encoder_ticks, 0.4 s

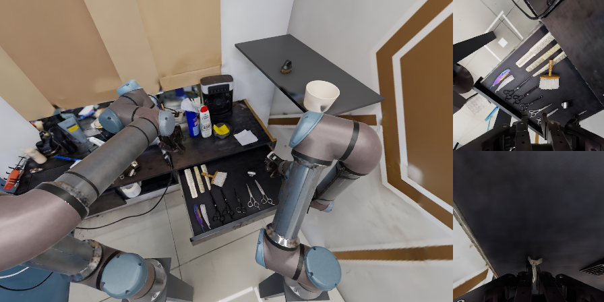R joints 66 -52 139 -209 -66 -31, 554 -284 -28, 62 17 -76, -26 96 0, 6. L joints 73 -90 104 -100 -119 99, 445 175 271, -20 -46 -86, 92 -40 0, 22. Camera -88 -5 921, 62 -2 -78, -3 -100 0
2803,1452,3628,-332,1295,1692,6,2879,1022,3228,912,691,3169,22

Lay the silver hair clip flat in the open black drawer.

2803,1440,3629,-318,1294,1693,2,2879,1022,3228,912,691,3169,22
